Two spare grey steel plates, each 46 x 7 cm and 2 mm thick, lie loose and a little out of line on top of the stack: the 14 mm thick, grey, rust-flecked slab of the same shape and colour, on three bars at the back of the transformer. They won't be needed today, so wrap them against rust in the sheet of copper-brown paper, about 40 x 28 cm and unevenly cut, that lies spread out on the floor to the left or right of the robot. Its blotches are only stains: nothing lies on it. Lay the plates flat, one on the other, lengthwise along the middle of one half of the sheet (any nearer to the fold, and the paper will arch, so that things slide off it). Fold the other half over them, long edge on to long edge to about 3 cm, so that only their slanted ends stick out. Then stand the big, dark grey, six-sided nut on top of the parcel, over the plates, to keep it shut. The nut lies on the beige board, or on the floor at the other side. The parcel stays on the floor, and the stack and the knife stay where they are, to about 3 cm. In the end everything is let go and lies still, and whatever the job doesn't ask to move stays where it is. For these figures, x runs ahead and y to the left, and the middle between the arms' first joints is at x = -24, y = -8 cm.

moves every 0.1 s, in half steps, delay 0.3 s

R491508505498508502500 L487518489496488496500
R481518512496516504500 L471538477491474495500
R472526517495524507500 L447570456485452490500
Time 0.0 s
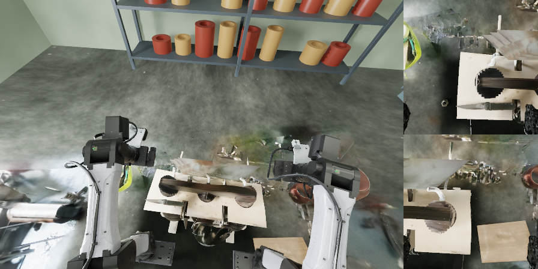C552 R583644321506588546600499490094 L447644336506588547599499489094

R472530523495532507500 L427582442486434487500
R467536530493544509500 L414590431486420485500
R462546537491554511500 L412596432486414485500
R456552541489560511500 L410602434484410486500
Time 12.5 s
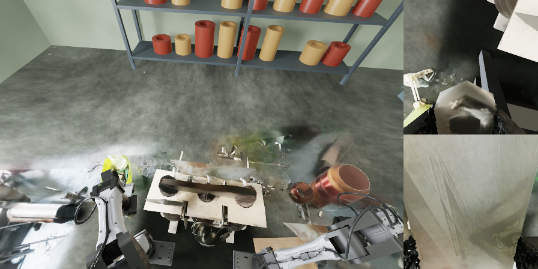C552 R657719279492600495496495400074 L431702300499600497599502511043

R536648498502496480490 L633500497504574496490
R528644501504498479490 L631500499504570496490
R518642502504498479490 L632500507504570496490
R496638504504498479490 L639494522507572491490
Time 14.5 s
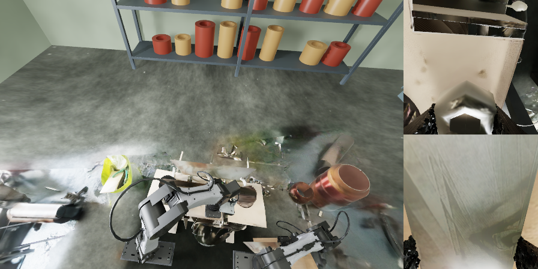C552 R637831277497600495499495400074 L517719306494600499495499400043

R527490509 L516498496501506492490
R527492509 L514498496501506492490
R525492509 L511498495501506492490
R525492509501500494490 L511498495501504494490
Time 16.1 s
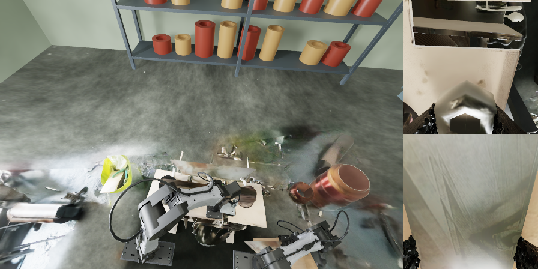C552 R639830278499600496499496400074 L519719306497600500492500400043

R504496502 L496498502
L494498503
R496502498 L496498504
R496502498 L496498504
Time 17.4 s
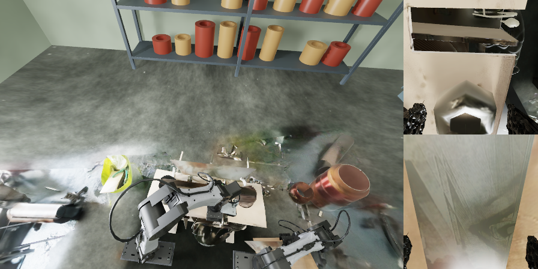C552 R641829278500600496499496400092 L520719305499600499492499400067

R513438458502500498493 L490412503502498502500
R533442422504500496493 L486384504502494500500
R546468374505500493485 L436390503500478502500
R544490338506500495489 L388408503497460506500
R533504329506494497484 L341438504493444511500
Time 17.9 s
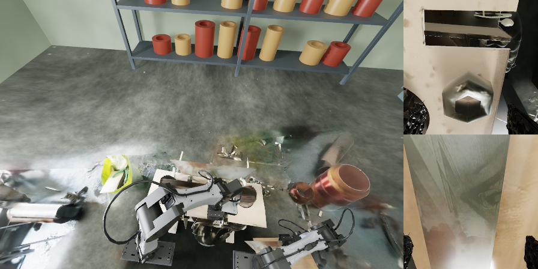C552 R638822275497600495499495400088 L521712306500600500492500400067

R527506332508488497489 L315464503491434513500
R529518352508484497486 L310480498489432513500
R521532367508482501491 L316482497489432511500
R495560426509482505495 L323480498491432509500
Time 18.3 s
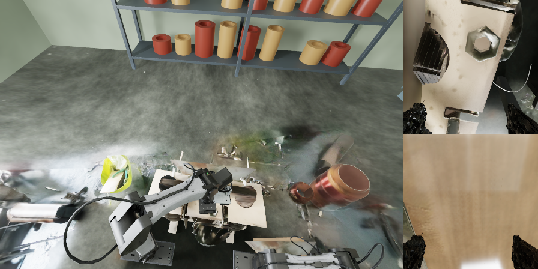C552 R644819249499600496490496401068 L507695309504600504510503401067

R461588478510482513500 L326480496489434507500
R434582518512484519500 L336482491489440507500
R433560530512488519500 L345484486487448506500
R451532526512492513500 L377490482486462504500
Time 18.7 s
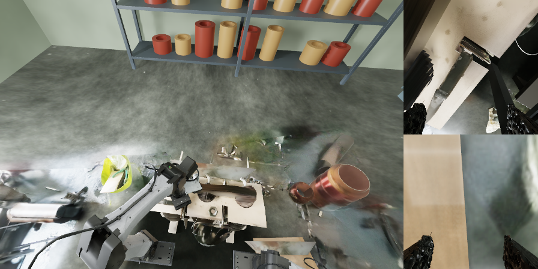C552 R656820224507600494491495401057 L478690312502600504549503413067

R474520519509494505500 L403492483488474503500
R478520517509494505500 L450494486492492501500
R478520517509494505500 L477494489
R478520517509496505500 L491494493
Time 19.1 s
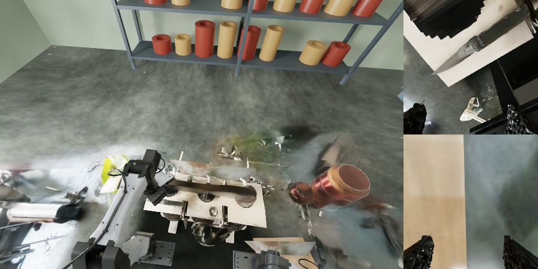C552 R650827225501600496494496400057 L454687313499600502576502435067

R476516515507498505500 L495494494
R481510510 L495494494
R492504503 L495494494
L496494496
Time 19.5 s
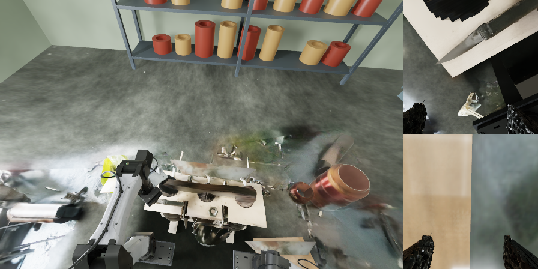C552 R649828227500600498496498400057 L450687312499600500577501436067

L498494498
hold
hold
hold
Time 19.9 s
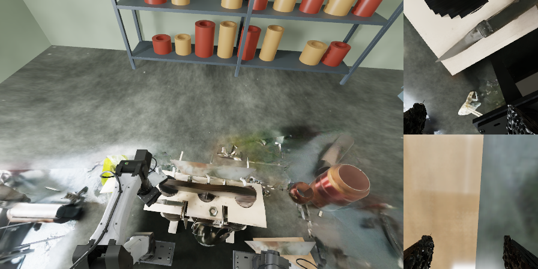C552 R647829228499600500497500400057 L449686312499600500577500436067

hold
hold
R502504498
R500510498
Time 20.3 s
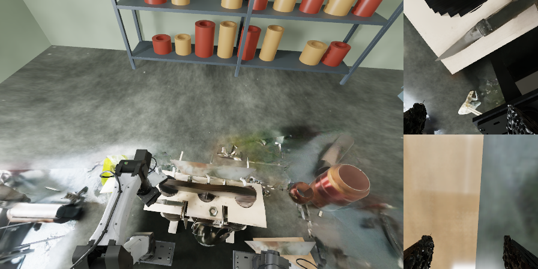C552 R647829228499600500497500400057 L449686311499600499576500435067

R500514500
R496516500
R494512501
R494508501
R496506500498500500460
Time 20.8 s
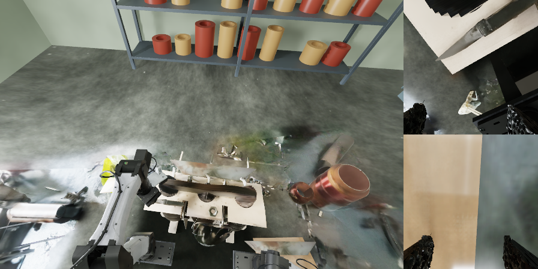C552 R648831228500600500497500400057 L449686311499600499576500435067

R496506500498500500460
R495506493496502498463
R495506494496502498481
R494506503500500498493
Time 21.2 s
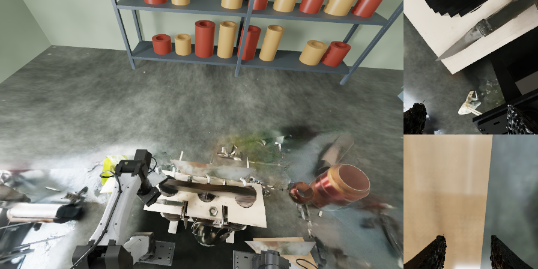C552 R648831228499600502497502400029 L449686311499600499576500435067

R494506503500500500493
R494506503500500500493
R495480507
R495454509
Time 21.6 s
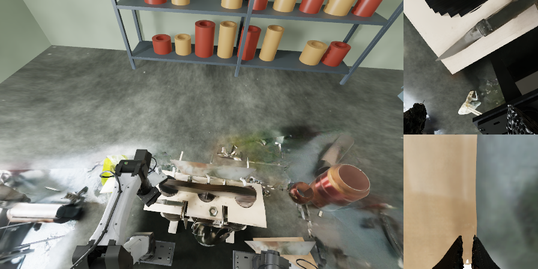C552 R648831227499600500497500400009 L449686311499600499576500435067

R498416520
R506384532
R524370550
R533370563
R531386577
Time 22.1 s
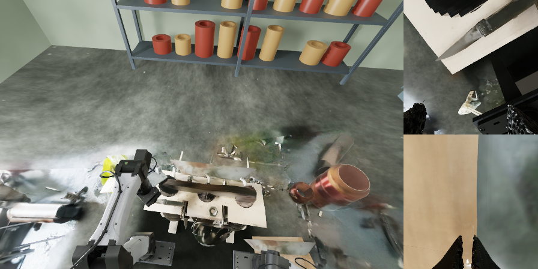C552 R645827229499600499494499400009 L449686311499600499576500435067

R530396587
R529414597
R530426605500506496493
R527446612498506496493
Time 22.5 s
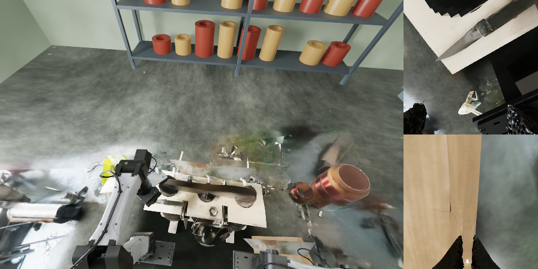C552 R645811240498600499498499400009 L449686311499600499576500435067

R525460614494508497493
R523478612488510497493
R525490610484512498493
R524514600478512499493
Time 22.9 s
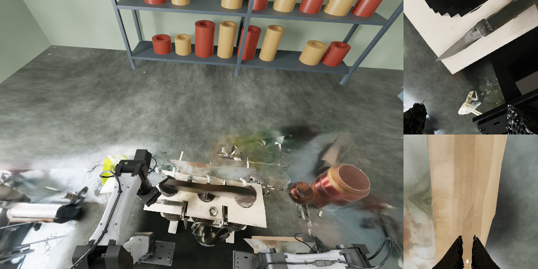C552 R645804258499600499501499400009 L449686311499600499576500435067

R520536588476512499493
R518554570473512497493
R517558556471512497493
R513558539472510499493
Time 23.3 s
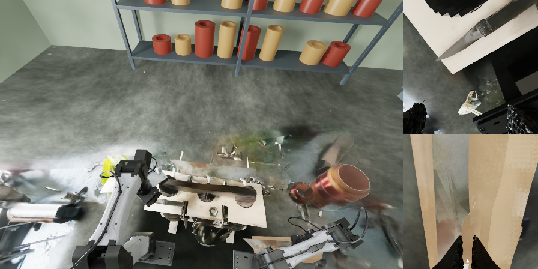C552 R646807279499600495502495400009 L449686311499600499576500435067

R511554527472508499493
R508548513472506501493
R507544505474504501493
R504518496478502503493
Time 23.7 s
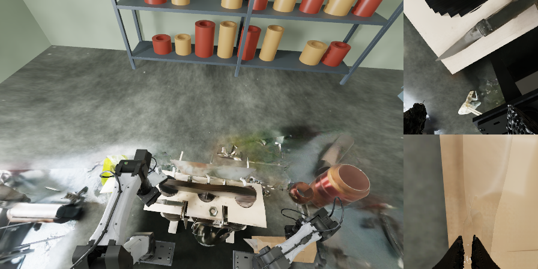C552 R648821290500599486498486401009 L449686311499600499576500435067

R503494490482500504493
R503484490486500502493
R503484490488500501493
R503484490488500501493
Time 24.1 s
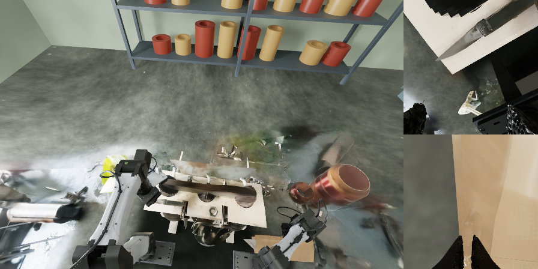C552 R648830293500598479497479402009 L449686311499600499576500435067

R503484490488498501493
R503486490490498501493
R503490490492500501493
R504492496
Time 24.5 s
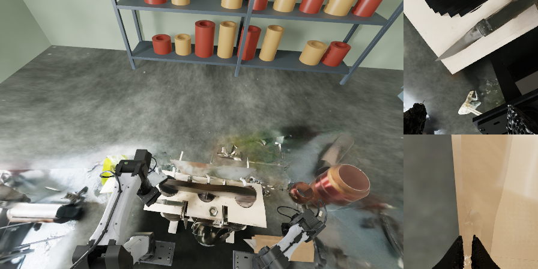C552 R648830293499597477497477403009 L449686311499600499576500435067

R502494500
R504496502
R502498504
R502498504
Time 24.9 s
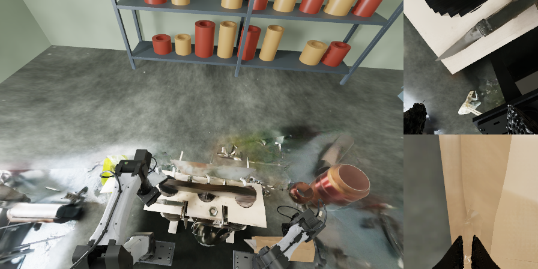C552 R648829292498596473497473404009 L449686311499600499576500435067

R502498504
R502498504
R502498504
R502498504
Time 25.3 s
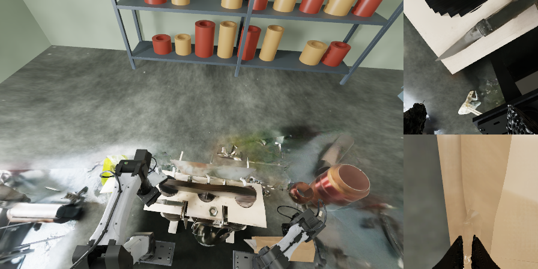C552 R648829291498596473497473404009 L449686311499600499576500435067

R502498504
R502498504
R502498504
R502498504502500500514
R502498504502500500513
R502498504502500500510
R502498504
R502498504
R502498504
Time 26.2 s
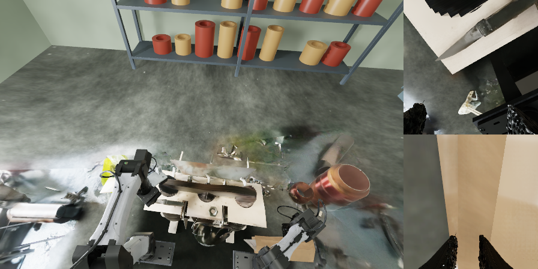C552 R648829291498596473497473404020 L449686311499600499576500435067

R503472506514500498500
R503446506524500497500
R510406513538494496500
R538382532553490488500
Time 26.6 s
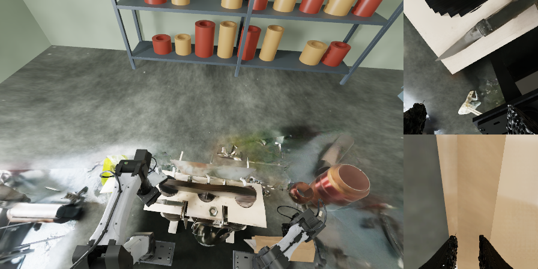C552 R648829291498596473497473404020 L449686311499600499576500435067

R541360544551470484511
R532350551544448483511
R506348550533426486516
R483350544525414489511
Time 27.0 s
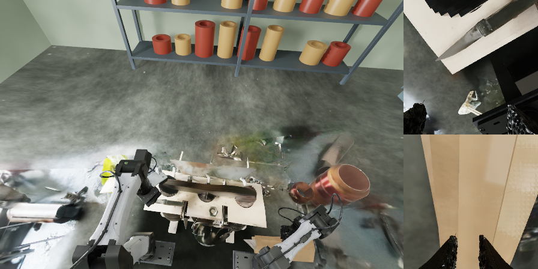C552 R639814287491598483499483401023 L449686311499600499576500435067

R469350542517406492516
R462348541515402492511
R460346535513402492514
R453344528510404497509
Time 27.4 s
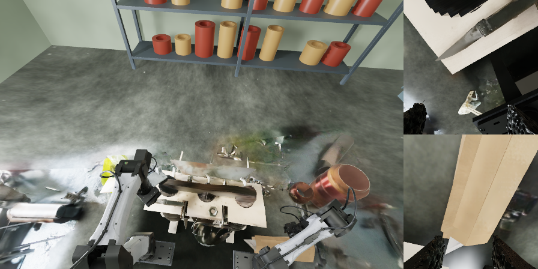C552 R634788290495600494529496404043 L449686311499600499576500435067

R444344523506406499510
R437346515502406504506
R431346510499408506507
R426348503497410508500
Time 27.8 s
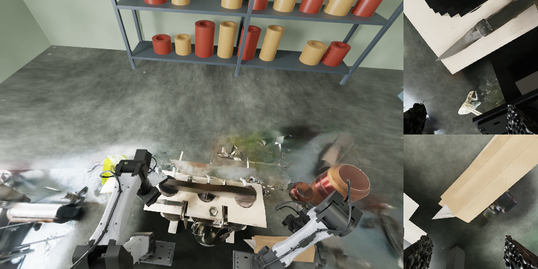C552 R627762294502600499568498427060 L449686311499600499576500435067

R419348497495410511500
R414348492491412511500
R398356490489408511500
R390358493489406511500
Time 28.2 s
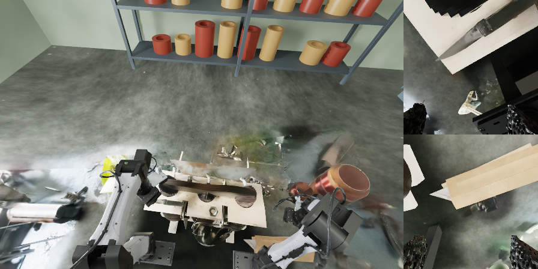C552 R620735298505600503593496463068 L449686311499600499576500435067

R375376498491402509500
R365392499493402507500
R347424498491404507500
R341444498491408505500
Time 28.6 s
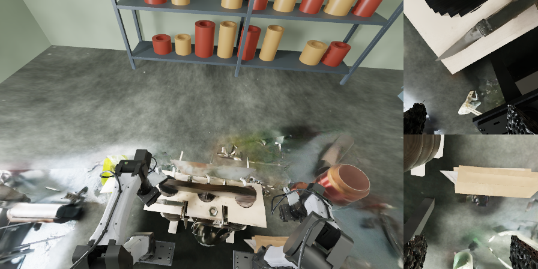C552 R605712299503600503600496507068 L449686311499600499576500435067

R337464503494412503500
R338478507496418502500
R340484508498424502500
R341488514498430502500
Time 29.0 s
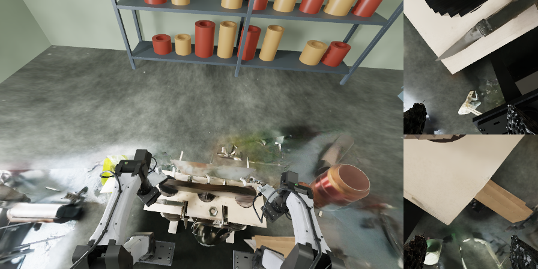C552 R579701301501600501581499558068 L449686311499600499576500435067

R339488521500432502500
R338490529502434502500
R346504530504444504500
R357520535505454506500
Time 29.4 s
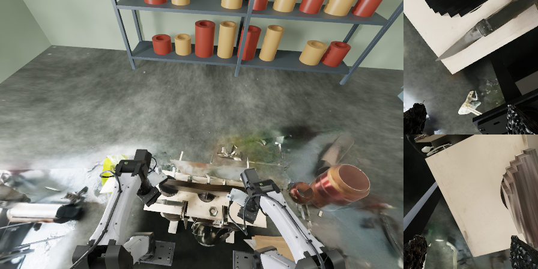C552 R551700301501600498543501590068 L449686311499600499576500435067

R389538535507474507500
R413550534507490507500
R443532533509500509500
R461516529509502509500
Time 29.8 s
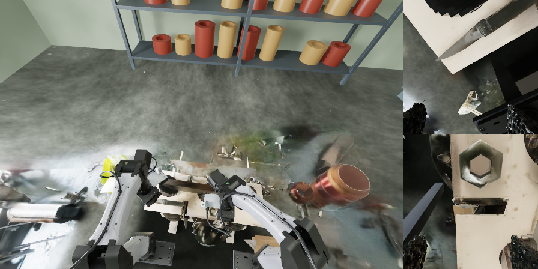C552 R529703301504600496511504599068 L449686311499600499576500435067

R473504525507502509500
R478502519505500507500
R480502516505500506500
R482502514503500506500
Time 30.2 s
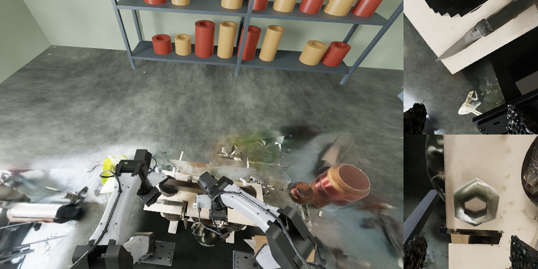C552 R523708303503600498509502600068 L449686311499600499576500435067

R483502512
R487500510
R489496507
R491494505
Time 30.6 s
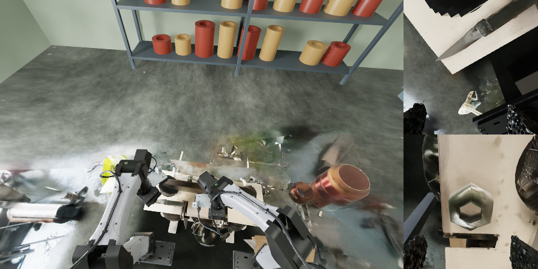C552 R522708305502600499509501600068 L449686311499600499576500435067

R494496503
hold
hold
hold
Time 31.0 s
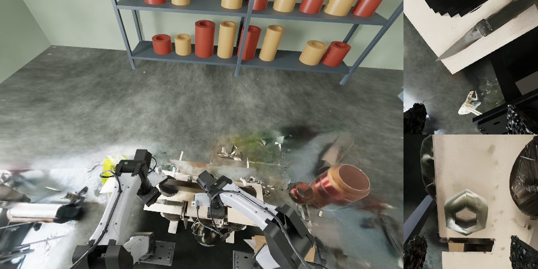C552 R520708306500600500509500600068 L449686311499600499576500435067

hold
R500510498
R500522496
R500536496
R501546492
R507554489
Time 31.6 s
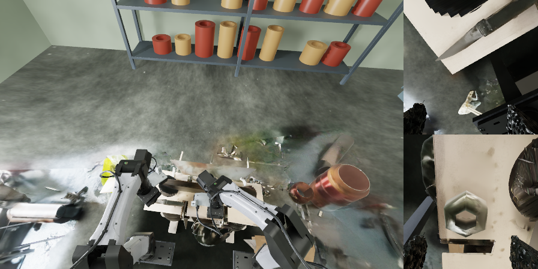C552 R520708306500600500509500600068 L449686311499600499576500435067

R507552489
R507542491
R507534491
R507524491
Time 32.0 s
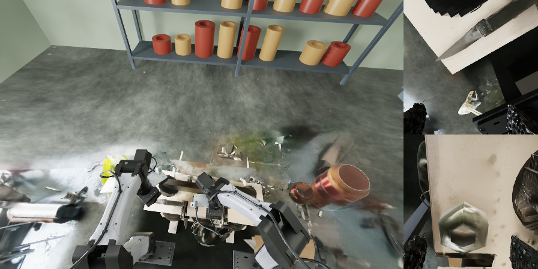C552 R519714306500600500508500600068 L449686311499600499576500435067

R507518489
R509514487
R511514487
R512514484
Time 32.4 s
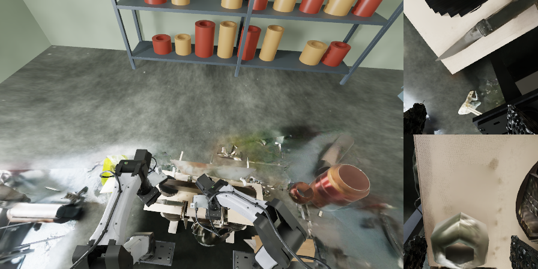C552 R519717307499600501508499600068 L449686311499600499576500435067

R512514484
R511512487
R507506493
R504502498
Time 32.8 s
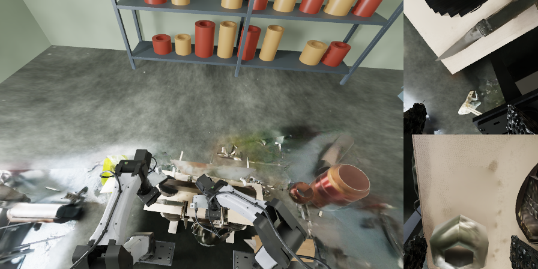C552 R519717306499600501508499600068 L449686311499600499576500435067

hold
hold
hold
R500500500500500500460
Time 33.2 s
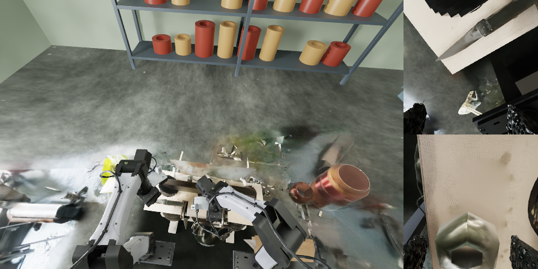C552 R520719305500600499509501600068 L449686311499600499576500435067

R500500500500500500460
R500500500500500500472
R500500500500500500479
R500500500500500500479
R500500500500500500479
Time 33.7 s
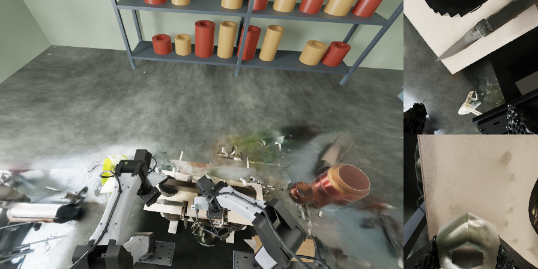C552 R520719305500600499509501600042 L449686311499600499576500435067

R504472500
R508446499
R528404497500504500490
R544362499502508502490
R589368502506526503490
R636400492504542502490
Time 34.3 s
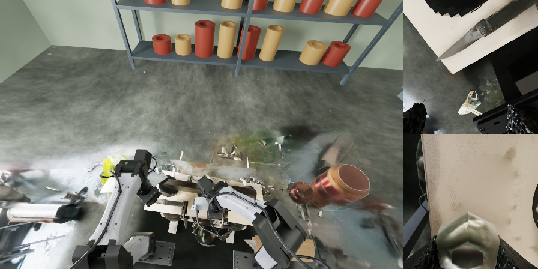C552 R521718304501600498509502600042 L449686311499600499576500435067

R678446475496554496490
R691478460491558493490
R686488458491556495490
R679488465496554496490
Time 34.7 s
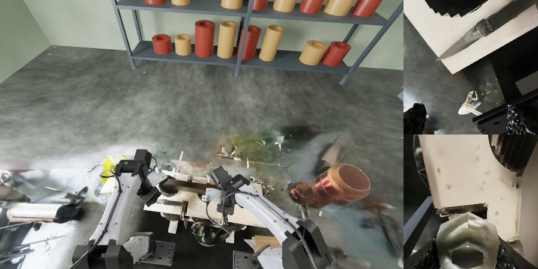C552 R538700306497600503532498595042 L449686311499600499576500435067

R676488472500552498490
R672492474500548498490
R666514473500550498490
R661534479500550498490
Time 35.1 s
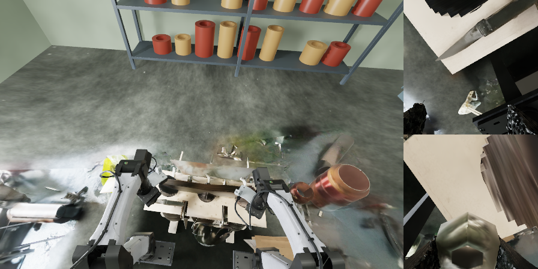C552 R566701302499600500564501577042 L449686311499600499576500435067

R650568493502554496490
R643592504505556493490
R622618512509558489490
R608638512509560487490
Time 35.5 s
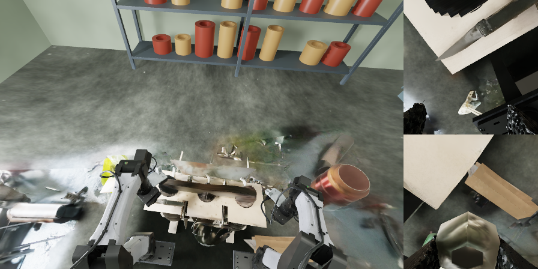C552 R593706296496600496588505548042 L449686311499600499576500435067

R594648509508564485490
R596652511510570483490
R601652506510576481490
R605650502510582481490
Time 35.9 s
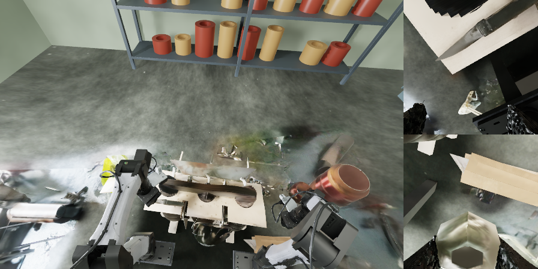C552 R608727294493600494598508518042 L449686311499600499576500435067

R608648496510588481490
R618644496510592479490
R624642492509596477490
R619640482508598479490
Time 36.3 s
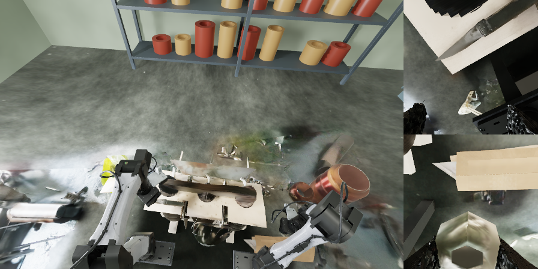C552 R616755289491599494598508480042 L449686311499600499576500435067

R604638478506592481490
R590638476504584485490
R569636484503562488490
R553632490503546490490
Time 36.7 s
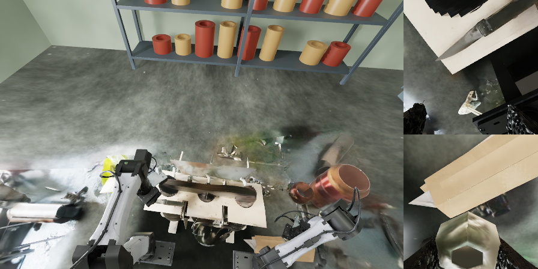C552 R629781284494600497578503438042 L449686311499600499576500435067

R538618498501526492490
R530606499501516494490
R526584499501510494490
R526568499501506494490
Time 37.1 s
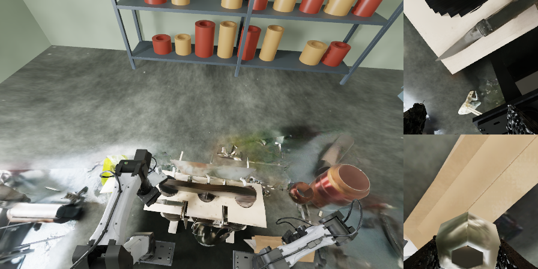C552 R636806281497600499556501417042 L449686311499600499576500435067

R522550497501504494490
R522542497501504494490
R520532498
R522526497
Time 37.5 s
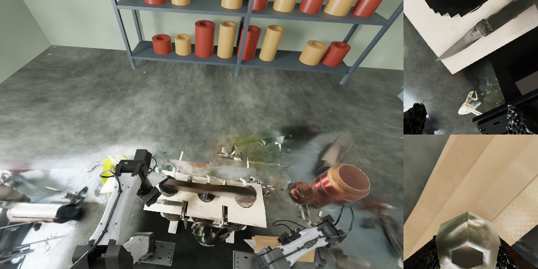C552 R637821281498600499553500415042 L449686311499600499576500435067

R520516496
R520510496
R517510494
R518508496
